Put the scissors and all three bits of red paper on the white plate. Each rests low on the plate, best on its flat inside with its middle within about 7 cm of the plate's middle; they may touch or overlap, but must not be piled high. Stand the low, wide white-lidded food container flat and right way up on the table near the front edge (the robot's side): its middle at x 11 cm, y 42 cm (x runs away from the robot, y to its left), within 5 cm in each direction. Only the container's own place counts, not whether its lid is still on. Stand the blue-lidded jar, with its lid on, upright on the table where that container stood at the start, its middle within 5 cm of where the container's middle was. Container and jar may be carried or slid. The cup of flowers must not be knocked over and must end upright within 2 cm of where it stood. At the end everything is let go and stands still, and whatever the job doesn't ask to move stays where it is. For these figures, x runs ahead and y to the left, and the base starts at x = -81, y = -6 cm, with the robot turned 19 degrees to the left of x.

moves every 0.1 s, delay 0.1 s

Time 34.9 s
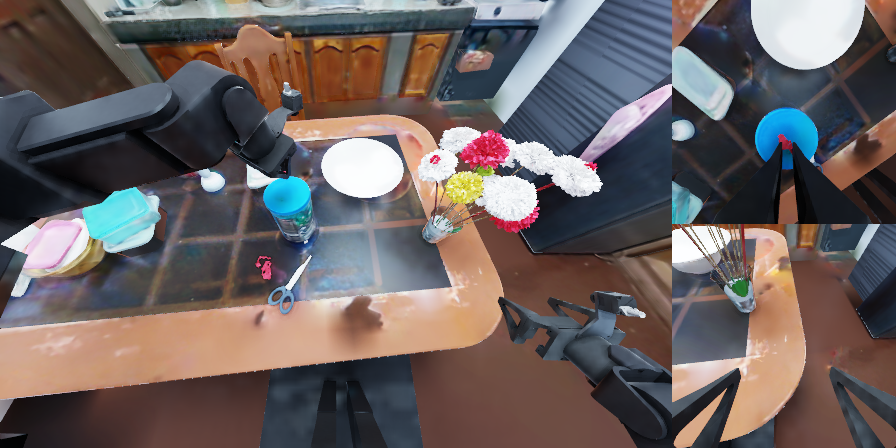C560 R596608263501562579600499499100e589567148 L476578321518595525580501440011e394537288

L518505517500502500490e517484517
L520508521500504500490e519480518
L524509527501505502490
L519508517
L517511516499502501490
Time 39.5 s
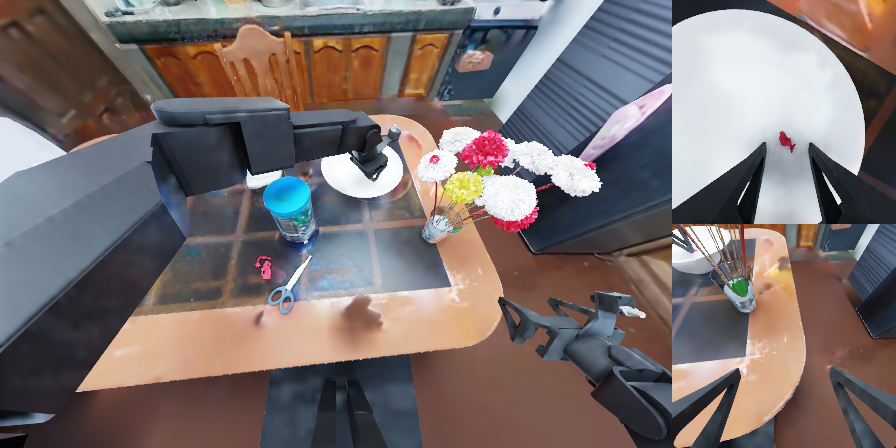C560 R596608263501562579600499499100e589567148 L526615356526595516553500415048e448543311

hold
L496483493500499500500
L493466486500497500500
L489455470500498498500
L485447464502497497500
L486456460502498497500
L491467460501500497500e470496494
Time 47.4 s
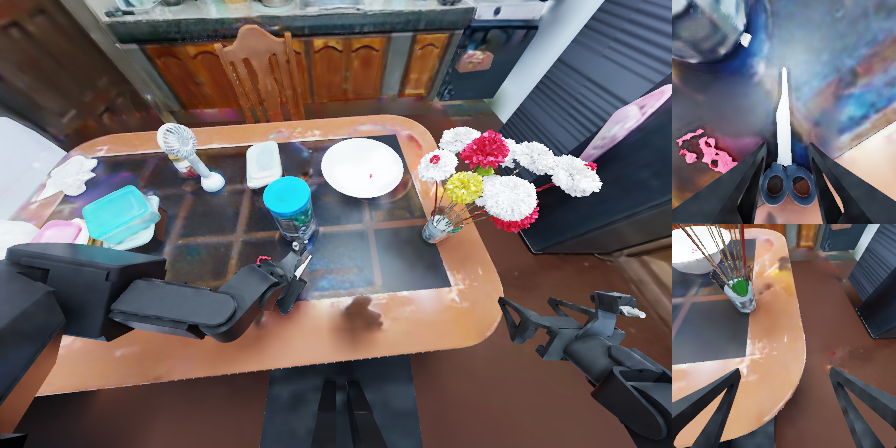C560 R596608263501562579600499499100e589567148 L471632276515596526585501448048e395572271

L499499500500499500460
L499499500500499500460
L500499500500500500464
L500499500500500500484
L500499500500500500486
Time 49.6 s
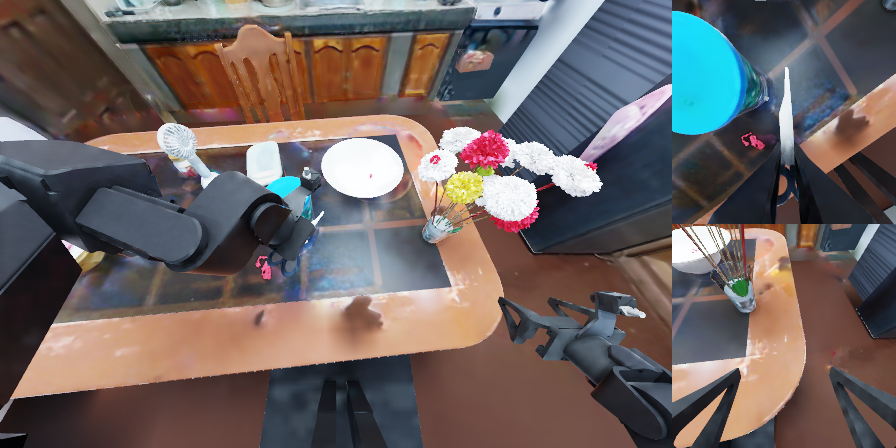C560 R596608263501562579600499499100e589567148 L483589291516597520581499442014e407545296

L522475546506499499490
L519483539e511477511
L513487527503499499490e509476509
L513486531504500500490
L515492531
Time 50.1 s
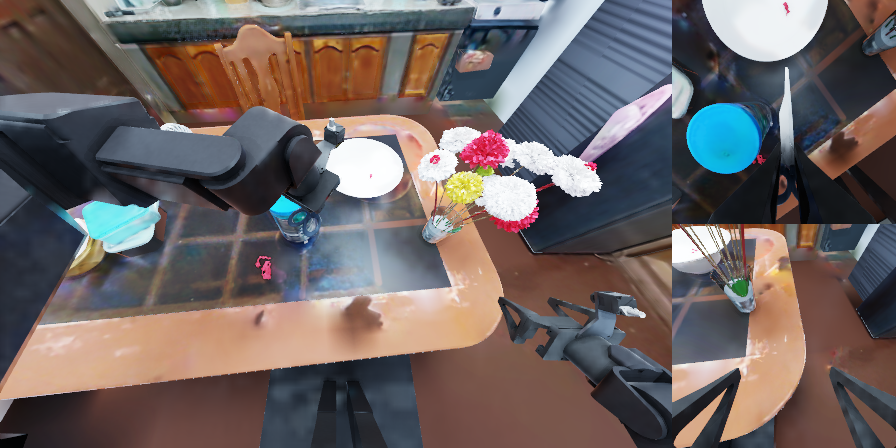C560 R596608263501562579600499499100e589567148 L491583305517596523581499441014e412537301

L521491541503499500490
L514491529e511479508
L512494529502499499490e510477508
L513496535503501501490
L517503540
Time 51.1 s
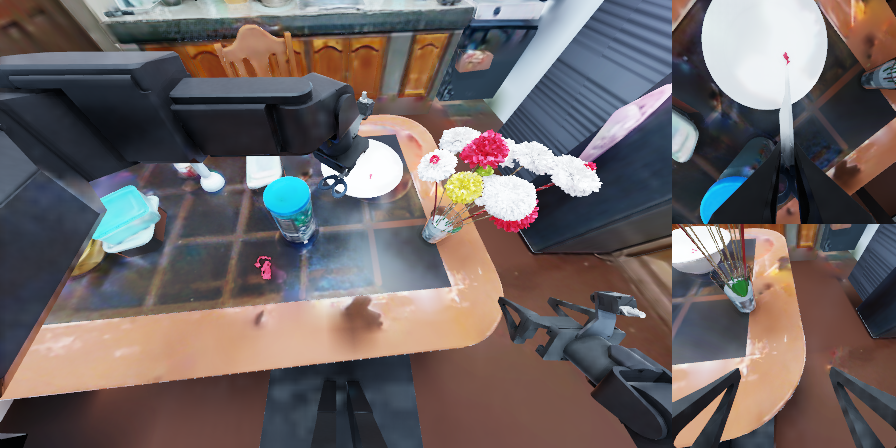C560 R596608263501562579600499499100e589567148 L506585331519596522578499437014e423530307

L507507526
L511512528501500501490
L515517535
L508514522
L505518521499499502490
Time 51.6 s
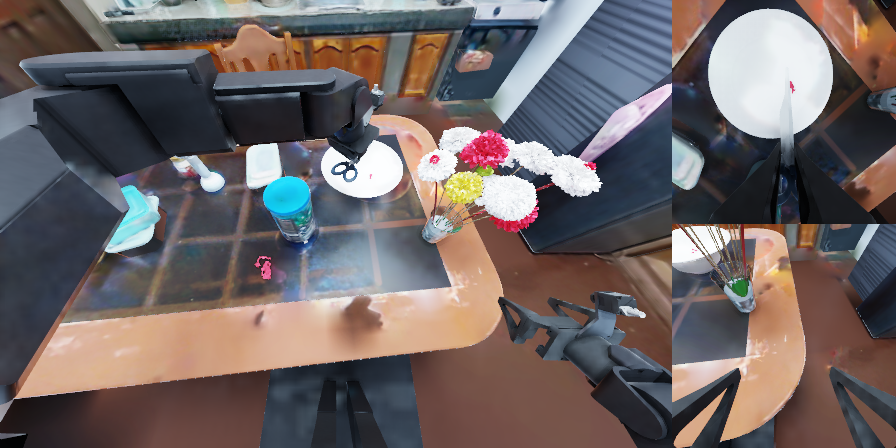C560 R596608263501562579600499499100e589567148 L512589343519595524578500438014e431532310

L508521524
L510526531500500502490
L506518519
L504519519
L506523523
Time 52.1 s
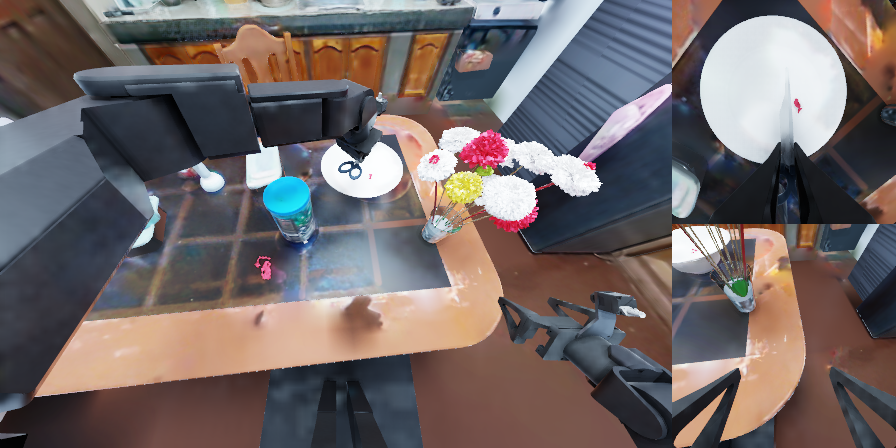C560 R596608263501562579600499499100e589567148 L516596352520595523576500435014e438535311

L508530525499500502490
L504523517
L499518514
L499517511
L501520507
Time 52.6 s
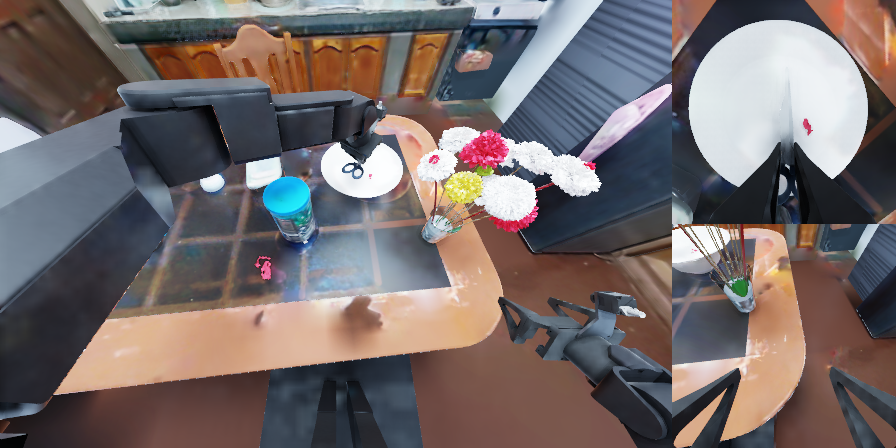C560 R596608263501562579600499499100e589567148 L518606361520595522576499435014e445539311

L502518505
L501513505
L500510506
L499509505
L500510504
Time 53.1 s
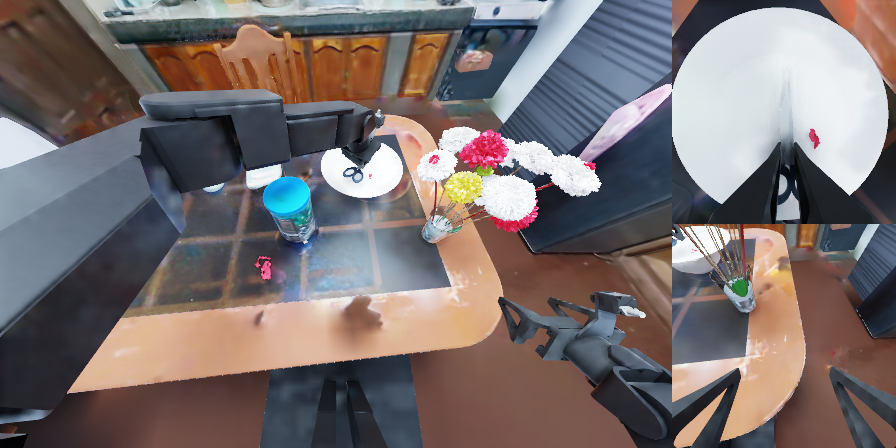C560 R596608263501562579600499499100e589567148 L519612362520596521577498436014e448542311

L500510504
L501509504
L500506503
L500503502
L500502502
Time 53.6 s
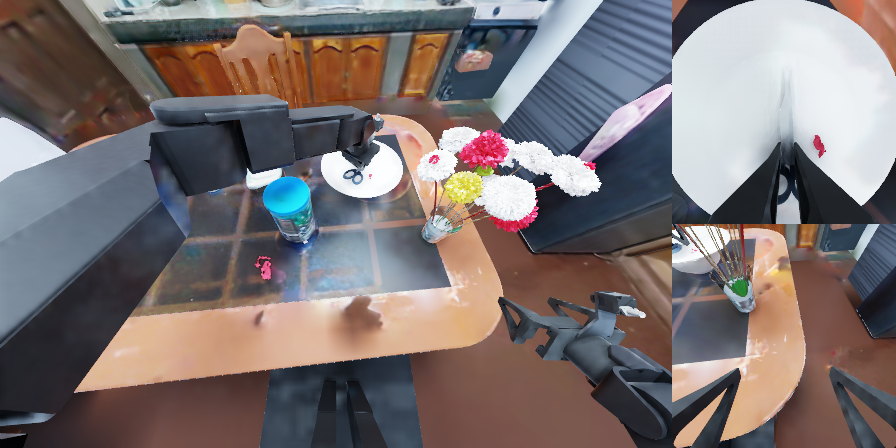C560 R596608263501562579600499499100e589567148 L520615363520596521577498436014e450543311

L500502501
L500502501e501503499
L500502501
L502502499
L502498501
L501497502
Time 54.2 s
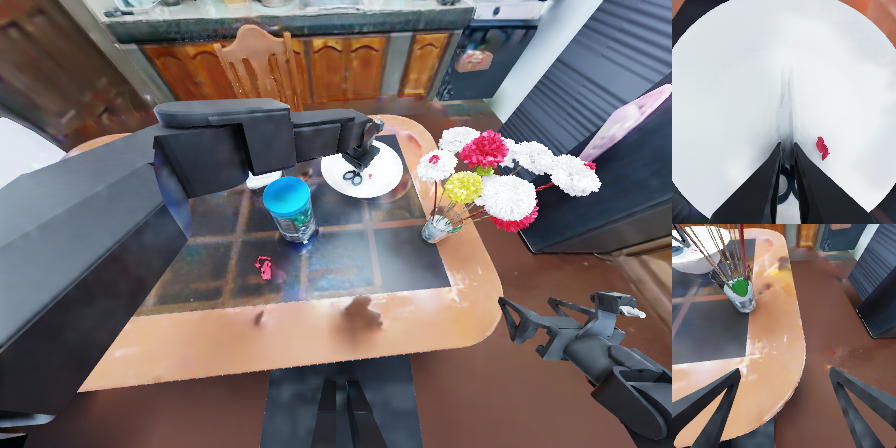C560 R596608263501562579600499499100e589567148 L520616363518596522576500435014e450544311

L500497502
L500497502
L500497501
L500498501
L500498501
hold
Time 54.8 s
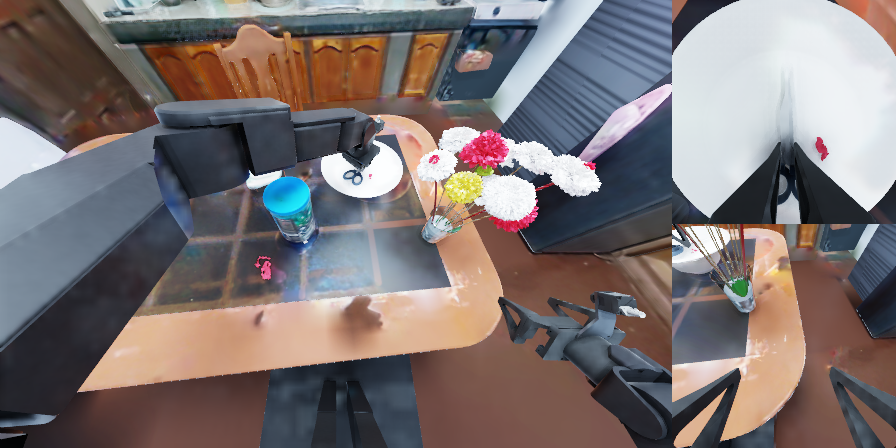C560 R596608263501562579600499499100e589567148 L520616363518596522576500435014e450544311

hold
L500499500501501500535
L500499500501501500535
L500500499500500500529
L499500500500500500509
hold
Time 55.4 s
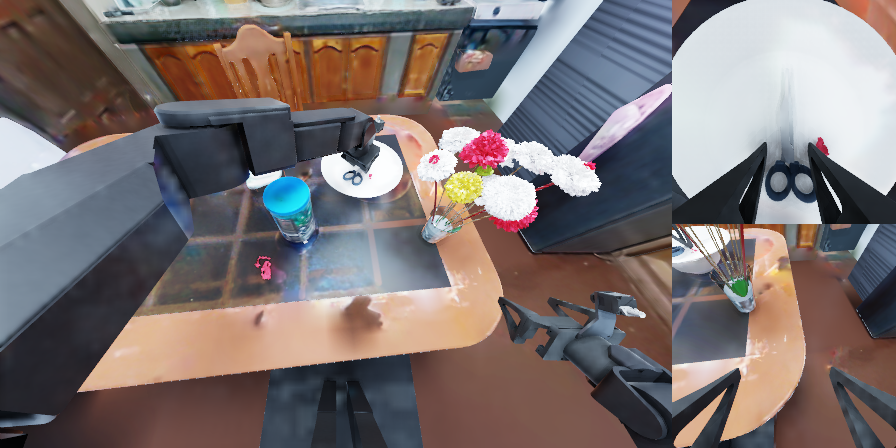C560 R596608263501562579600499499100e589567148 L519616364518596523576501435047e450544311

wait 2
L497480497499498500500
L495461494499497500500
L492443486501496498500
L485437481501493498500
L480447466499494498500
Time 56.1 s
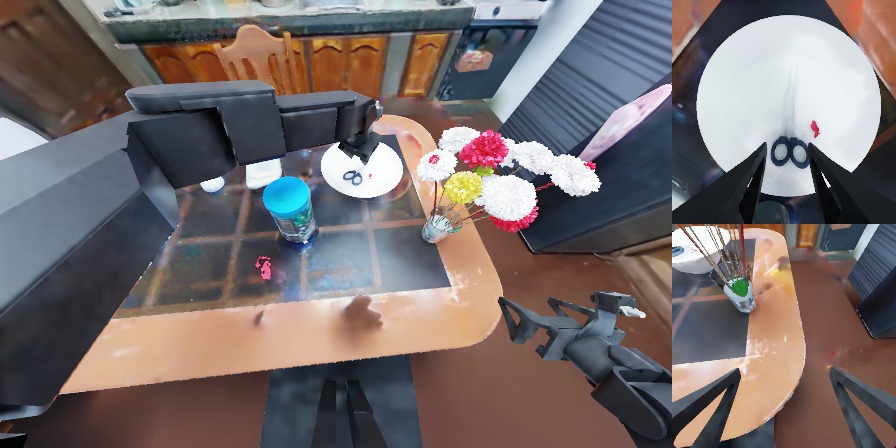C560 R596608263501562579600499499100e589567148 L514600359514596523583501444047e442538311

L479455460499495499500
L481467460499497499500
L483474466500498499500
L483479468499497499500
L488484477
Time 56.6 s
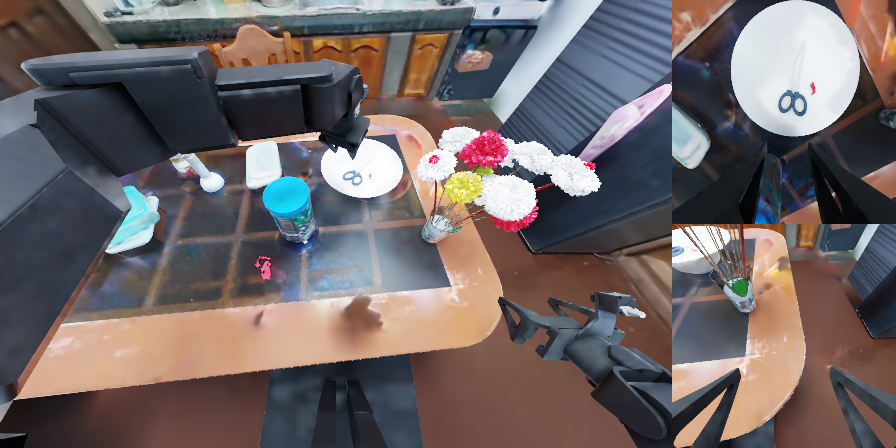C560 R596608263501562579600499499100e589567148 L503586344511597523589500454047e428530309

L487485478500499499500
L482486474499496500500e482481494
L477485469499496500500e478478492
L482488479
L483495475499499501500
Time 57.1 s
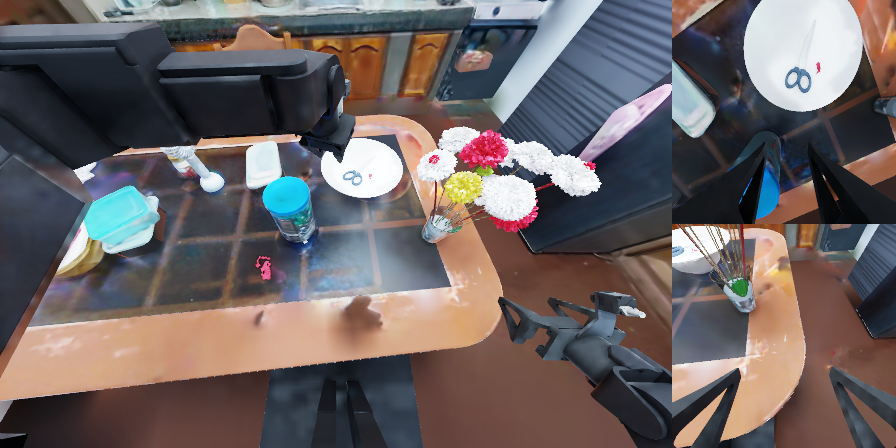C560 R596608263501562579600499499100e589567148 L495579334511597523592499460047e419525306

L479498470498496501500
L475497466498496501500
L482498474e486488492
L483499473498499501500e487489493
L477497474500496502500
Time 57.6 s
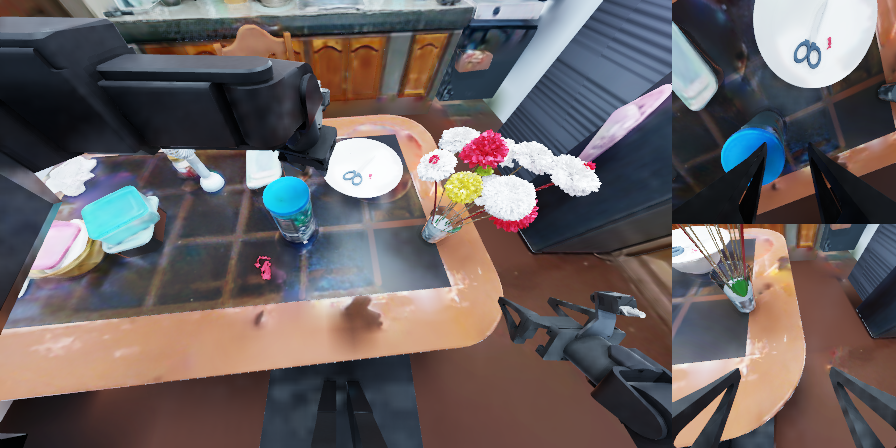C560 R596608263501562579600499499100e589567148 L486579322509597521595498468047e412523302

L474500468499496501500
L482501475
L483504474499498500500
L479507471499496501500
L476511464497496501500
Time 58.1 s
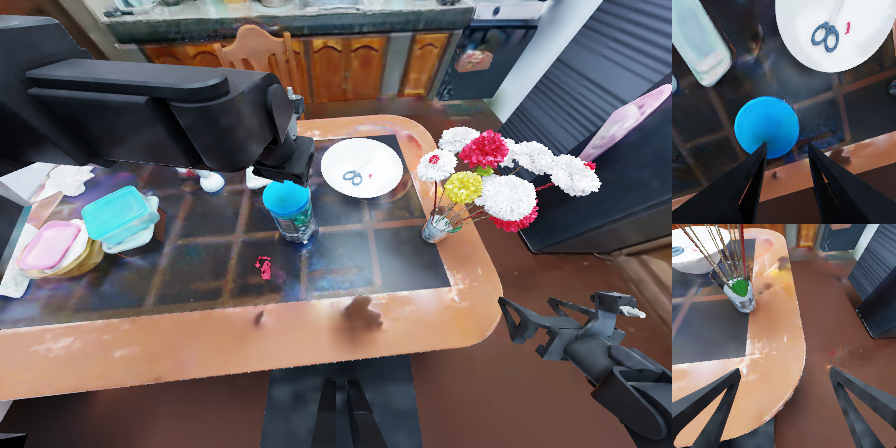C560 R596608263501562579600499499100e589567148 L476578311507597523597499477047e406523298

L483509472497498500500
L483530474497499500500
L488526484
Re496505503 L491520483494499501500
Re496505503 L498502494
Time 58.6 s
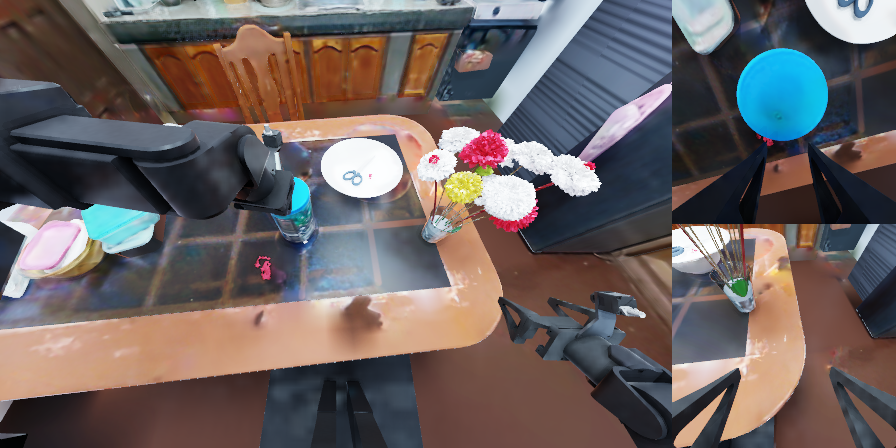C560 R596609262500562578600499500100e589567148 L469587302506598519598498481047e400530294

R502499500 L500500497
R501499501 L500500498
hold
L500499498
hold
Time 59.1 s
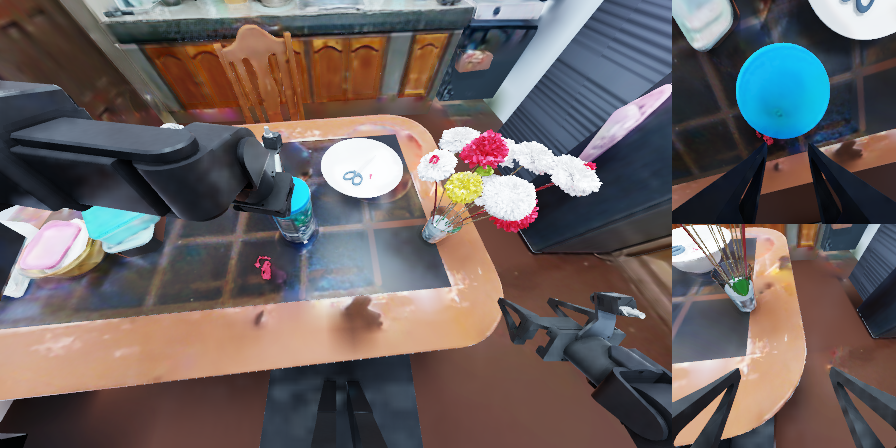C560 R596608262501562579600499499100e588568148 L469587302506598519598498480047e399531294

hold
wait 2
L493520489
L493508489
L486529472495500502500
R500499498 L492510484e494508491
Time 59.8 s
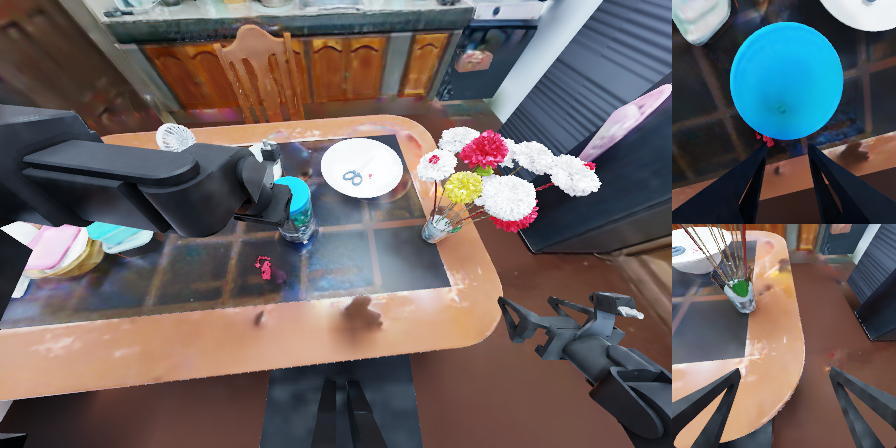C560 R597610263502561579600499499100e588569148 L467592299507597522598498480047e398536292

R498495500e501491500 L494492487497500501500
R499495500 L497499493
R498496497e500490500 L497491492e498493497
R498491500 L491517486500498501500
R499494498e497493502 L491519483497498501500e494513487
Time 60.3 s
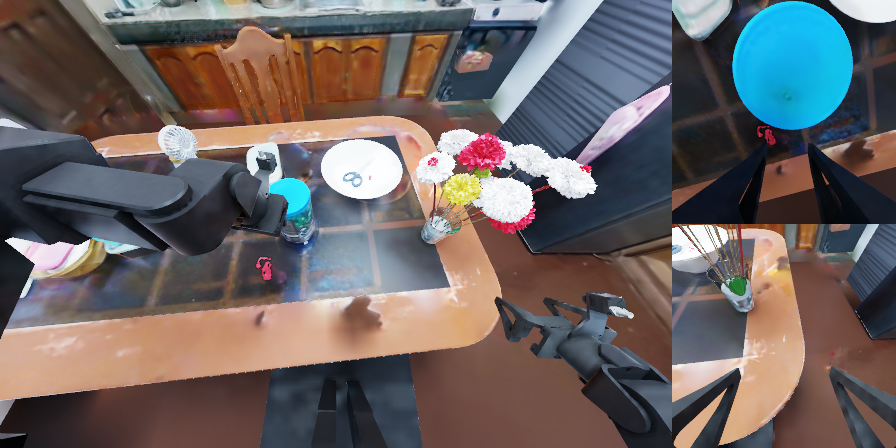C560 R597611263502562579600499498100e587570149 L465595297508597525598498480047e396540289

R498495499e497492502 L492511483494499502500
R498496500 L499482499
R499497499e498491503 L494503490500498501500e496506488
R499494497e503484500 L493492490e494503488
R498490498 L487505473493497502500e491511481
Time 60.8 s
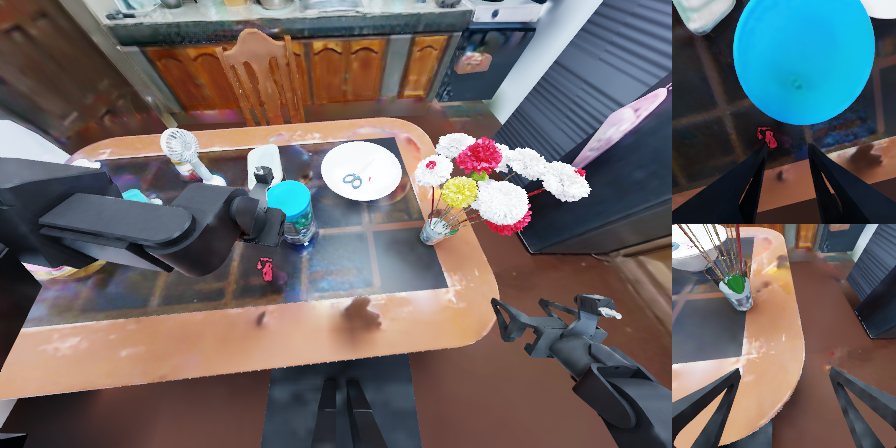C560 R597609266502561580600499499100e587567151 L463597292506598520598497483047e394545284

R498494498e505488499 L486508484502494501500e491525473
R499495498 L483525474498490502500
R498497499 L483536472495489502500
R498499498 L484536487501487503500
R498499498 L486536491502487503500
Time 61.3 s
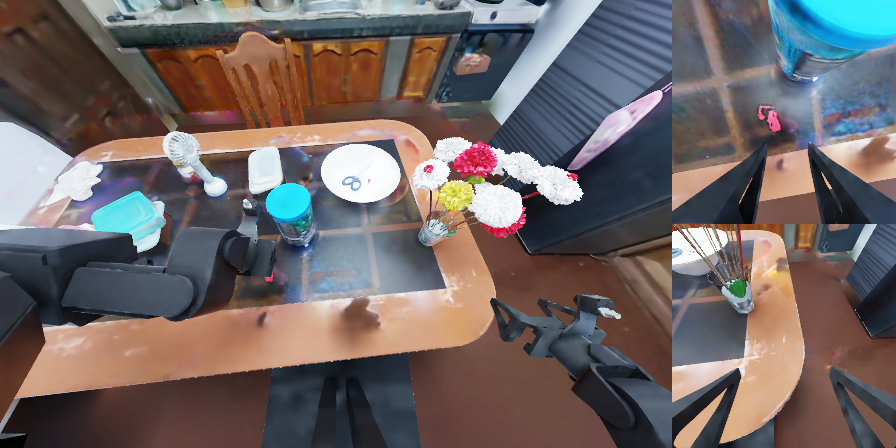C560 R602611267502561579600499498100e591568153 L462608287504596527600498494047e395563273

R498499499 L488538490500488503500
R498499499 L492526494499493502500
R498499499 L497521497498495501500
R498498500 L499520501500495500500
R498498501 L499523498499495501500
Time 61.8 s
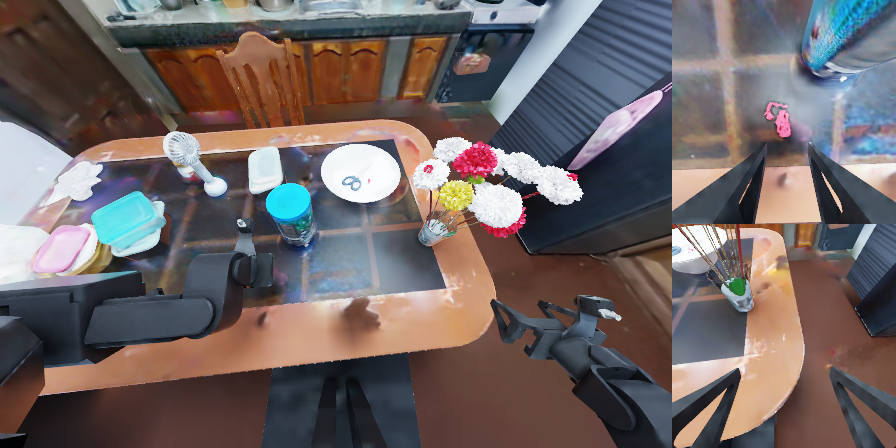C560 R601612267502562579600500498100e591568153 L458620285499595531600500506047e394573260

R499498502 L498519497499495501500
R499499501 L498515500499496501500
L499514498498496500500
L499514498499497500500
L499514497498497500500
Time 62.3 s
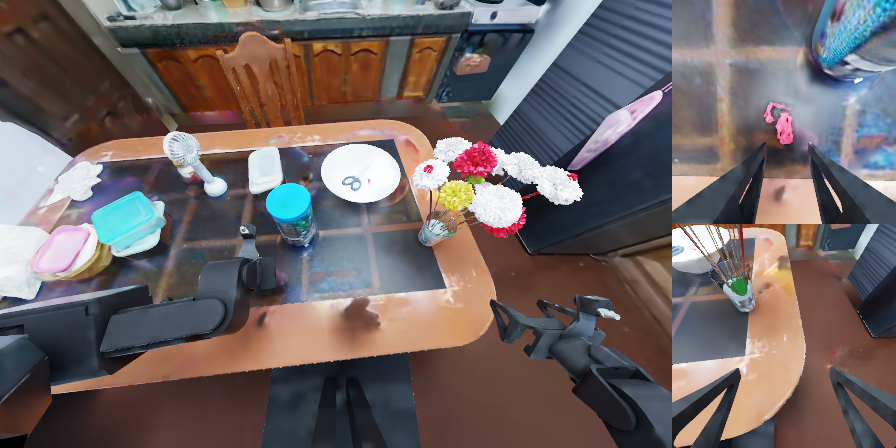C560 R601611267501562579600500499100e591568153 L457625285497595532599499511047e395578253

L499514496498497501500
L500512498498497501500e505511484
L500509498e504510485
L499508498
L498505499
